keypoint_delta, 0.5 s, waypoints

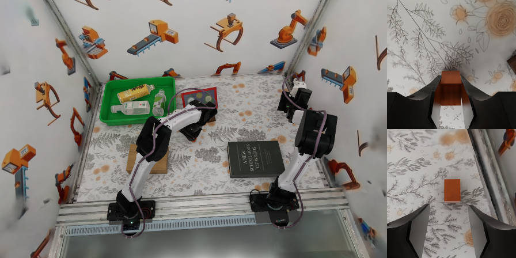R 466 888 692, 16 50 85, 98 -1 -18, 54. L -38 925 527, -41 89 21, 45 -1 90, 26. Camera 950, -2 85 52, 100 2 0

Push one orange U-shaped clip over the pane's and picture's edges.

R500500500504500499496500501 L499499499488500475511499521
